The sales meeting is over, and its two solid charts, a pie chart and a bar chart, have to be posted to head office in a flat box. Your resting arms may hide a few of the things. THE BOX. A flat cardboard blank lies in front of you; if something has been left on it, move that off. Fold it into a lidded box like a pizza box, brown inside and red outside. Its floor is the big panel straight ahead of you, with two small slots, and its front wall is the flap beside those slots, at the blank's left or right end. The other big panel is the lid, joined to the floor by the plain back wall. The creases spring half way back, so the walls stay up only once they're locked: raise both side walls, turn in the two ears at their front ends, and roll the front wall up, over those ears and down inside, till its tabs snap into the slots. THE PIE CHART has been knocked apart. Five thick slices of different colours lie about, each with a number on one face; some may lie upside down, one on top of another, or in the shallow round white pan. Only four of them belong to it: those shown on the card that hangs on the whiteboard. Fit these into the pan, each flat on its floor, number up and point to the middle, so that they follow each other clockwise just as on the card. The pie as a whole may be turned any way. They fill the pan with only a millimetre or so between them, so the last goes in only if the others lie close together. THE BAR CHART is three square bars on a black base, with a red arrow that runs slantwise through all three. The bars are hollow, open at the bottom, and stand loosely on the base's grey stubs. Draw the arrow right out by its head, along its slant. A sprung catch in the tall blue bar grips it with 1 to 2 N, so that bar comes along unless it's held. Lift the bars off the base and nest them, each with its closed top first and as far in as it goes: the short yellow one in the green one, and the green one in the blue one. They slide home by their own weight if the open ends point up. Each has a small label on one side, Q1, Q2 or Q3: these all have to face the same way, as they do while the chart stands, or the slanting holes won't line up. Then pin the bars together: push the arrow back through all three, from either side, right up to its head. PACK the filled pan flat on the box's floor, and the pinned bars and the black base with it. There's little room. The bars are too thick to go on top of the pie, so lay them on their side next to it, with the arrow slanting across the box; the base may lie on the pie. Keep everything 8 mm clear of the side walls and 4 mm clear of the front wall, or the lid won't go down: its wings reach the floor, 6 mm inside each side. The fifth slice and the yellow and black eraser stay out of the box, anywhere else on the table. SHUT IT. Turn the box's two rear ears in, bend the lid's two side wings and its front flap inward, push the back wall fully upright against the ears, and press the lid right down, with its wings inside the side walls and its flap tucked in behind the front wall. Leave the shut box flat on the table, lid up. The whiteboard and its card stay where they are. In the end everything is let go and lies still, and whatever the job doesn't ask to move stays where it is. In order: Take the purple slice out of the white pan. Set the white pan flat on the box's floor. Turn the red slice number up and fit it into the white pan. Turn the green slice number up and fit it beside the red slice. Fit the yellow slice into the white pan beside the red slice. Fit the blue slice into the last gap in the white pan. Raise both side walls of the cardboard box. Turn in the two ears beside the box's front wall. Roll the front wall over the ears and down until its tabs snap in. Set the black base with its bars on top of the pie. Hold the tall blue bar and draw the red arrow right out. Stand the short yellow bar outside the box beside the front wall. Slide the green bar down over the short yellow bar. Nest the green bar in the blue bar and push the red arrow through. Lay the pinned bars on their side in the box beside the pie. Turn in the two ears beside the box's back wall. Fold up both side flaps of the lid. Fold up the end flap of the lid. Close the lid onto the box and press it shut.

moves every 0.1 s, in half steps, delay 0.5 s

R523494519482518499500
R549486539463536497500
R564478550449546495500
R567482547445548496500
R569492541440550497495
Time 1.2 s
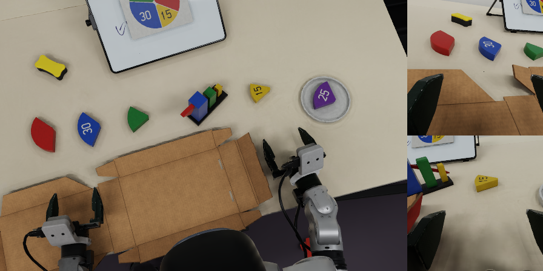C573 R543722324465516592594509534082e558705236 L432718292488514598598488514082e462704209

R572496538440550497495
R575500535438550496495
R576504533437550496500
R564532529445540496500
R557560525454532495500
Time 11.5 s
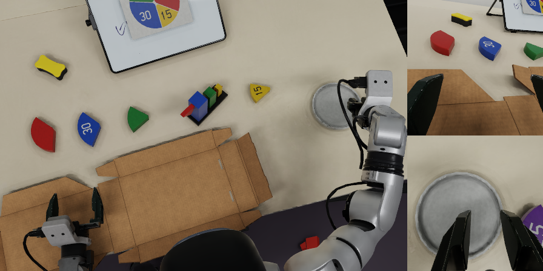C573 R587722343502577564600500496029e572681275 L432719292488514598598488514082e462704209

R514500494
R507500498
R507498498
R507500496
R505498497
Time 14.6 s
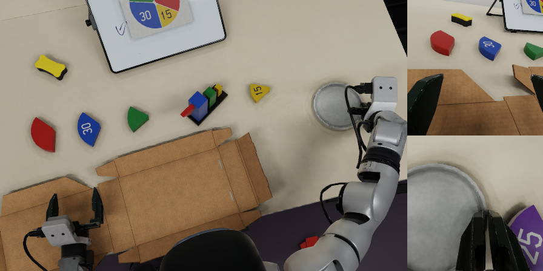C573 R593731344503576564600499496004e569680279 L432719292488514598598488514082e462704209

R495508496
R495508496
R495508496
R497506497
R497506497
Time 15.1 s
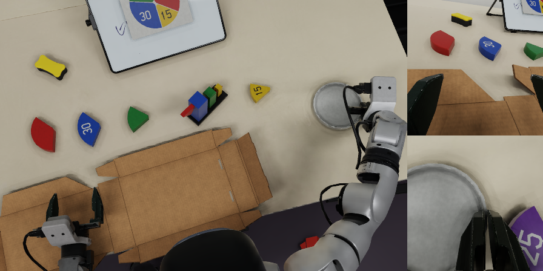C573 R593731344504576565600498496004e569680279 L432719292488514598598488514082e462704209

R497506495
R497506495
R497506497
R497506497
R497506495
R497506495
R497506497
R499506498
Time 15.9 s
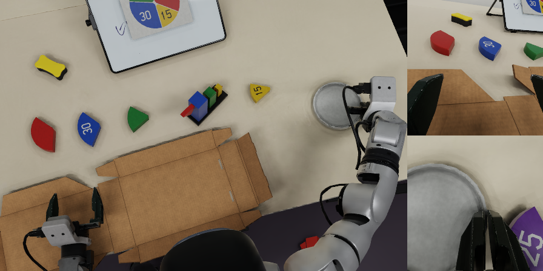C573 R593731344504576565600498496004e569681279 L432719292488514598598488514082e462704209

R499504498
R499506496
R497506495
R499506496
R490474493498496501498
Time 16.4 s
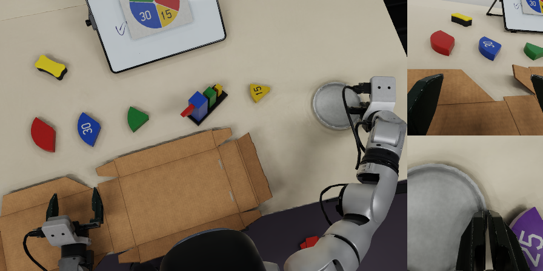C573 R593731344504576565600498496004e569681279 L432719292488514598598488514082e462704209

R482444490498492501498
R452410486499482502498
R431380492506474500498
R412372493513466498498
R406382487513462500498
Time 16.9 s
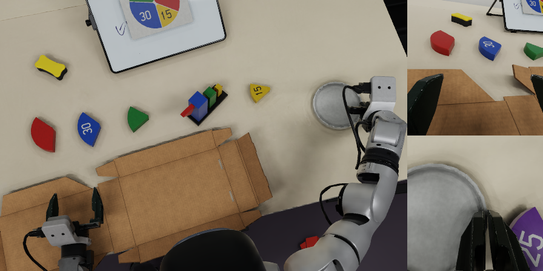C573 R593731344504576565600498496004e570680278 L432719292488514598598488514082e462704209

R413408485513464500498
R423428486511468497498
R429446485511472499498
R429458485511472499498
R427466487511470499498
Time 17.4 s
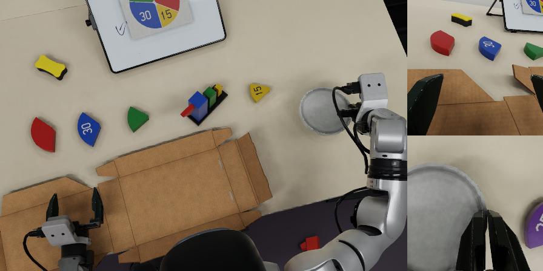C573 R579718337492580559599501512004e575680272 L432719292488514598598488514082e462704209

R425470486513470500498e500498500
R452472494513480500498e504490499
R447476490510478501498
R440474493511476499498
R425476486511472499498
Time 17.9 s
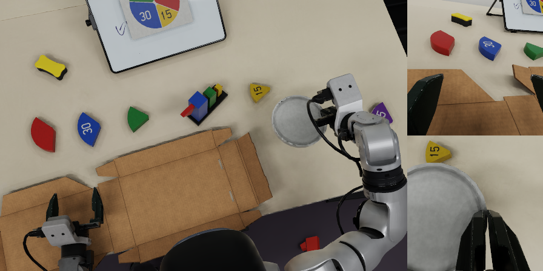C573 R561709331477580556593502536004e576680271 L432719292488514598598488514082e462704209

R450478492509480498498
R448480491508480500498
R441480489510476501498
R423480484510472501498
R448482491508482500498
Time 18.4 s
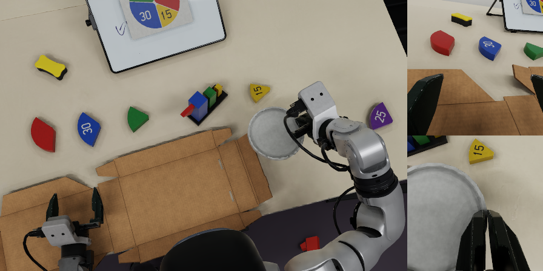C573 R547708327466579551585502553004e575681272 L432719292488514598598488514082e462704209

R447482489506480502498
R439484486506478502498e490488518
R424484482508472502498
R447484489505480504498
R448484491507482504498
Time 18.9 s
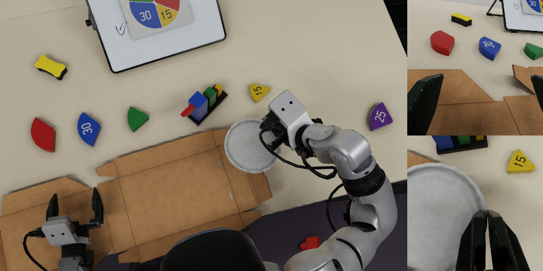C573 R534708322458578545574501567004e572681275 L432719292488514598598488514082e462704209

R439482488507478504498e487480521
R422482483507472504498e479478527
R448484491507484504498
R445488490505484506498
R437486488505480506498
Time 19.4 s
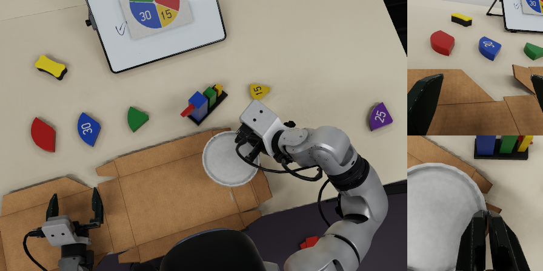C573 R521708317451579536561501579004e568681279 L432719292488514598598488514082e462704209

R421484485507474506498e464478531
R427498487506476502498e467478528
R426508491505478504498
R428512491505478506498
R434518497507480506498
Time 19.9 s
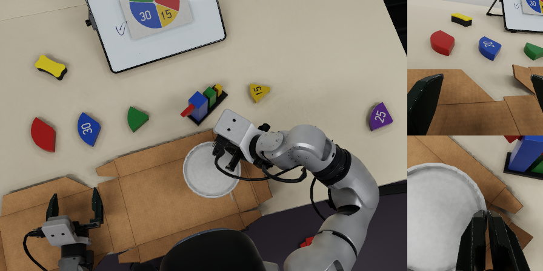C573 R508708312444579527546501589004e564679284 L432719292488514598598488514082e462704209

R437526500509482505498
R435532502511482505498
R453514509510490507498
R459514513510490507498
R457518510508490509498
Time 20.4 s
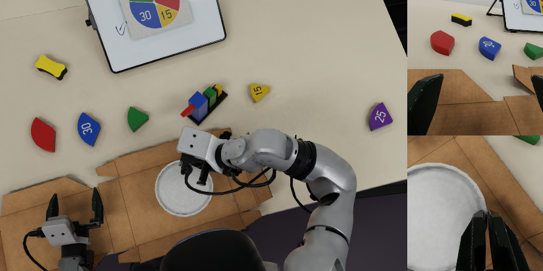C573 R491712305440579512524504597004e554678289 L432719292488514598598488514082e462704209

R452520509508488509498
R459514513510492507498
R470502516510496507498
R478500518510498509498
R484498520508500509498
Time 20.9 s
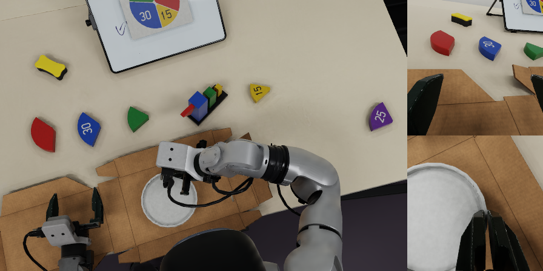C573 R481721301439579504511504599004e548681290 L432719292488514598598488514082e462704209

R484498518508500509498
R485498516506500508498
R485494516506502508498
R487494517506502508498
R493500517507502506498
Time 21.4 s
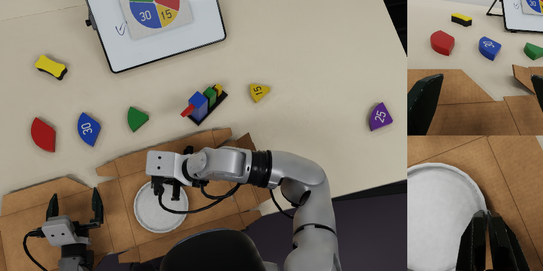C573 R476728300439579500504503600004e543683289 L432719292488514598598488514082e462704209

R495504517507502504498
R498504514506504502498
R502504515504504501498
R504504514
R505502512
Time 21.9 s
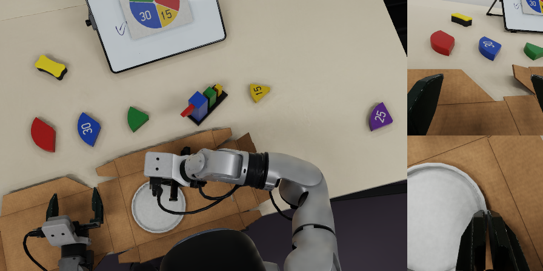C573 R474730300437577500503503600004e542684289 L432719292488514598598488514082e462704209

R505502512
R505502512
R507502512502504499498
R505502512
R505502512
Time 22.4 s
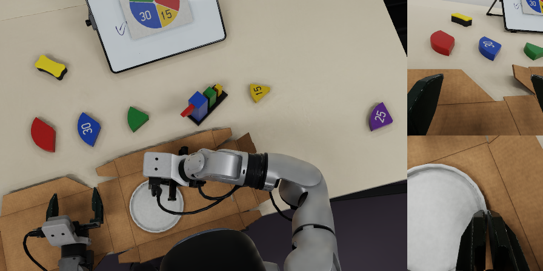C573 R473730300435576500502502600004e542685289 L432719292488514598598488514082e462704209

R505502512502504499498
R505502512504504499498
R505502512504504499498
R505502512504504499498
R507504512502506499498
R505500518502504499498
R506498523503504497498
R505494526505504497498
R506494529506506500498
R506498529506506500498
R507504527506506500498
R507504527509506498498
R507502525509508498498
R509502526507508498498
R507502525507508498498
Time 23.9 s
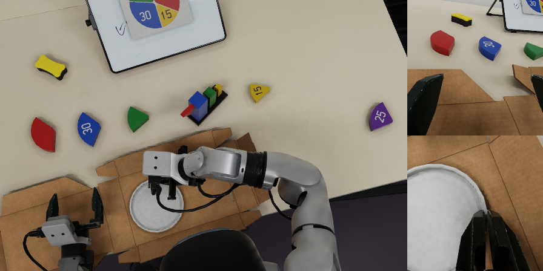C573 R473730300435576498500504600004e542684289 L432719292488514598598488514082e462704209

R508502523507508498498
R510502524507508498498
R510502524507506498498
R510502524507506498498
R510502524507506498498
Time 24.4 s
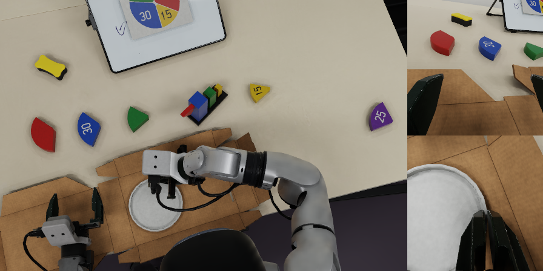C573 R472730301434575498500503600004e542684289 L432719292488514598598488514082e462704209

R510502524507508498498
R512502524507508496498
R510502522507508498498
R510502524507508498498
R510502524507508498514 L475498536485488500500
R510502524505508497507 L447498574473476500500
R508500521505506497512 L432496597463468499500
R509500517503504497507 L429506594457464498500
R520472516503506497505 L428516589453464497494
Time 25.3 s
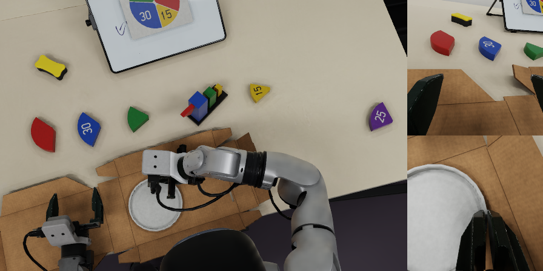C573 R472730301434575498500503600004e542684289 L432719292488514598598488514082e461704211

R530444517502508499500 L424518588453464497494
R551430538502522501500 L432542576459470498500
R555418560505536510500 L443564565467476499500
R570426579505550512507 L465554533479486502500
R582438589505556510507 L483526514491494503500
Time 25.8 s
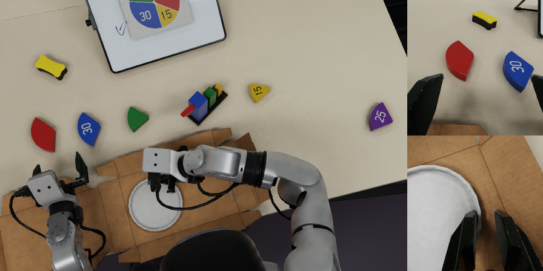C573 R473730303435576501502501600018e543684289 L421715311471532590594492533081e453704229

R589450599505562510522 L496502505
R592460604507564511519 L501488511
R599468609507566511528 L501488511
R601470611510568509519 L501486511
R602476614510568509519e510502495 L502488509
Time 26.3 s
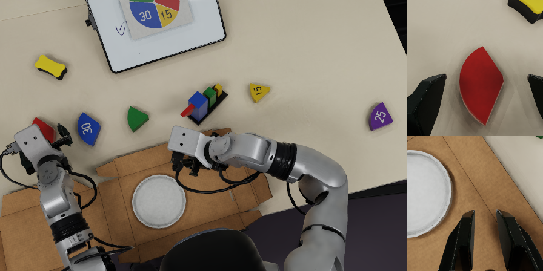C573 R490723313442580515527501596023e552680289 L409724324457552574586499551076e449695252

R604482614510568509511 L500490506
R613494617511568505506 L501494504
R614504615512568503500 L499496502
R573494584512546503500
R535482550512524503500
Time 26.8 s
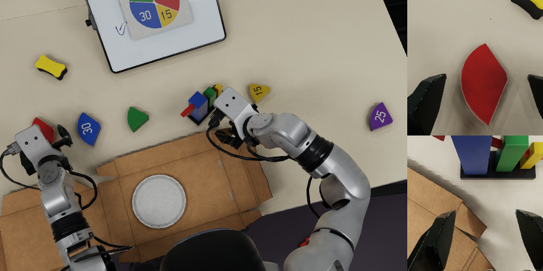C573 R514721332456580540568500573063e560679286 L409724325457552573586500551076e449695252

R511474526512506503500
R500472523512502503500
R498472522512502503500
R502472521512502501500
R499478516510502503500
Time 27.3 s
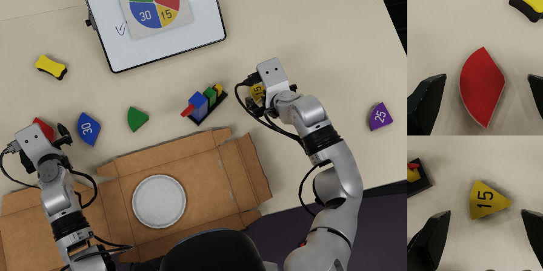C573 R534726349478581555593500538071e558680287 L409723325457552574586500550076e449694253

R497484512508500502500
R500488508
R499494504
hold
hold
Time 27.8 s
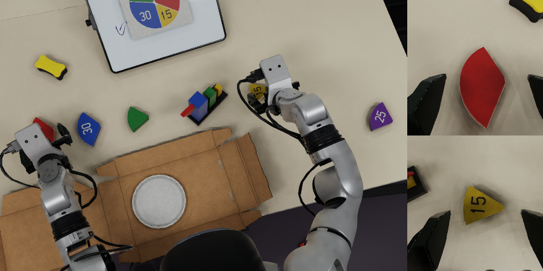C573 R535724351478579557593500536071e558679287 L409723325457552574586500551076e449694253

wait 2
L494510507
L490518512
L486526511
L491524503496498499500
L494522500
L498520499
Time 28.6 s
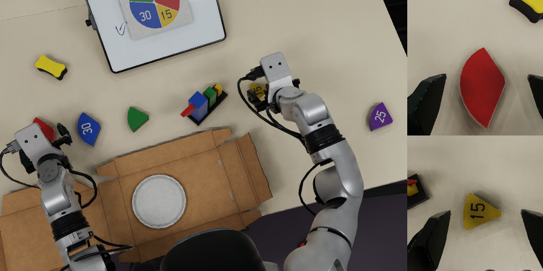C573 R534723352477577560593500536071e558679287 L409723326456552574586500551076e449694253

L498522501
L500522500
L501522498
L501520498
L502512501500500500460
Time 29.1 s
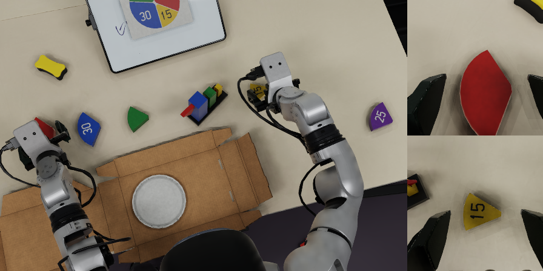C573 R534723352477577560593500536071e558679287 L407726328456552573586500552076e448691256

L502510499500500500460
L504506499500500500471
L505506497498500499483
L505506497498500499483
L503506497498500499483
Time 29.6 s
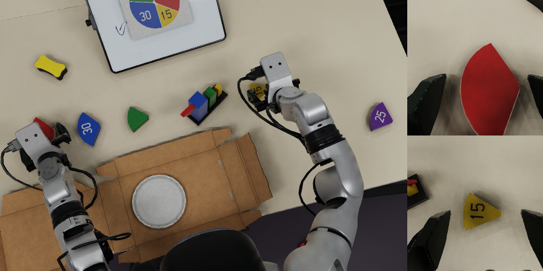C573 R534723352477577560593500536071e558679287 L406730328455552573585501552069e448689258

L502506499
L502506499
L501506498
L501506498
L502506499
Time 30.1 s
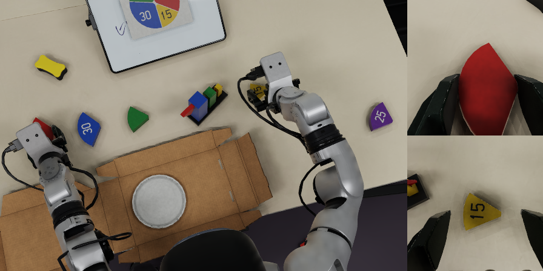C573 R534723352477577560593500536071e558679287 L406730328455551573586501552051e449689258

L503506497
L501504496
L501504498
L501504498
L501504498
